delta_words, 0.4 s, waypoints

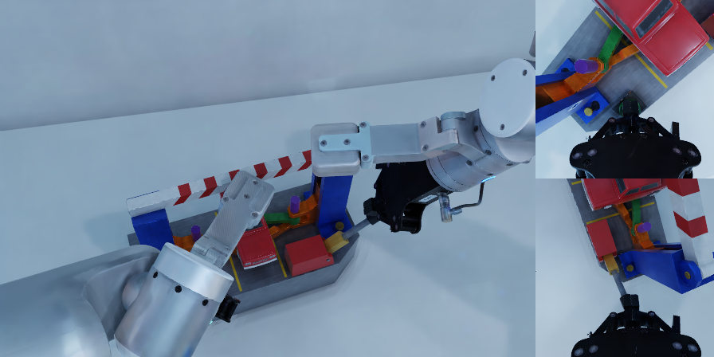R 122 574 335, -36 91 19, -3 -21 98, 0. L -76 646 266, -2 90 44, 88 22 -41, 0. Camera 731, 0 84 55, 100 0 0

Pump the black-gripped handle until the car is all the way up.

R right 22 down 37 away 8 tipaway 0 L down 4 near 1 tipaway 0
